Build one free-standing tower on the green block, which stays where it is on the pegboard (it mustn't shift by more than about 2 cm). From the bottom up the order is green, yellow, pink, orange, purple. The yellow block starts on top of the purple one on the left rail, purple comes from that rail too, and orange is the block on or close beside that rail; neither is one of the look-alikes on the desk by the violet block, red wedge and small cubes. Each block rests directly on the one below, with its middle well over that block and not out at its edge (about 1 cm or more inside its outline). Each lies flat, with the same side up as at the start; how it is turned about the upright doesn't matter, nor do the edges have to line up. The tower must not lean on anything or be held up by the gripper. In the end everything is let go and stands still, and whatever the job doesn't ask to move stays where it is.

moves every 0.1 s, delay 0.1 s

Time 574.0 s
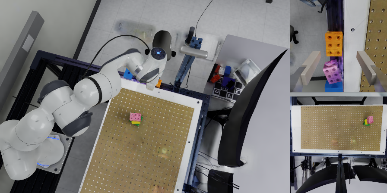C572 R514791367499600500469500405079e428681298

R502498500
hold
hold
hold
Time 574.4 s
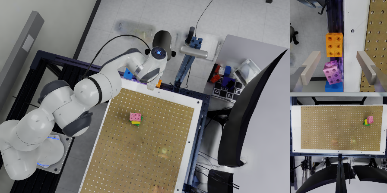C572 R515791367500600500469500405079e428681298

hold
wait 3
R506502503
R511503507
R514511509
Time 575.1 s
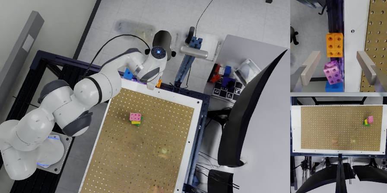C572 R515791367500600500469499405079e428682298

R514520509
R511527507
R507530505
R504529503
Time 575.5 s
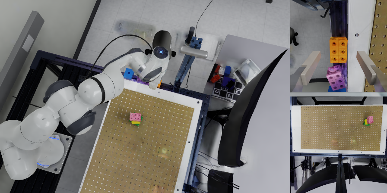C572 R518795369499600499469499405079e430687300

R502527503
R499521501
R497517500
R498510500
